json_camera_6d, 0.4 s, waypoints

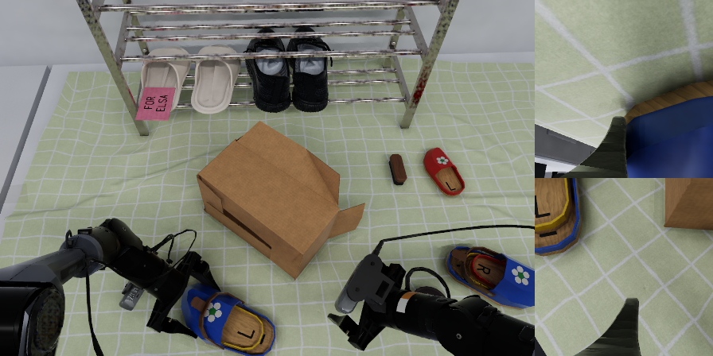R 135 202 689, -48 12 87, 57 -71 41, 78. L -121 240 743, 57 64 52, 40 -77 51, 82. Camera 777, 0 -54 -84
{"right": {"position": [0.135, 0.202, 0.689], "rotation": [-0.666, -0.694, -0.272, 0.571, -0.710, 0.413], "gripper": 0.078}, "left": {"position": [-0.121, 0.240, 0.743], "rotation": [-0.719, 0.084, 0.690, 0.395, -0.767, 0.505], "gripper": 0.082}}

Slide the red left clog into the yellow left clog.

{"right": {"position": [0.261, 0.109, 0.753], "rotation": [-0.530, -0.837, -0.136, 0.773, -0.543, 0.330], "gripper": 0.078}, "left": {"position": [-0.121, 0.240, 0.743], "rotation": [-0.718, 0.084, 0.691, 0.396, -0.767, 0.504], "gripper": 0.043}}
